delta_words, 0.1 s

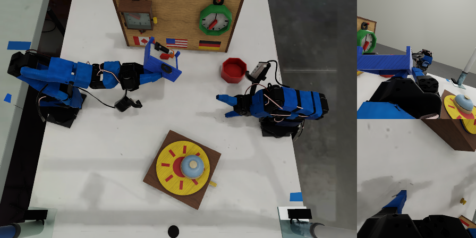R 136 579 247, -60 80 4, -80 -60 2, 114. L -51 452 289, 100 -2 5, 4 -30 -95, 6. Camera 623, 0 93 37, 100 0 0

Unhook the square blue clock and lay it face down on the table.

R close 4 L left 9 down 17 near 33 tipaway 15 cw 6 close 6
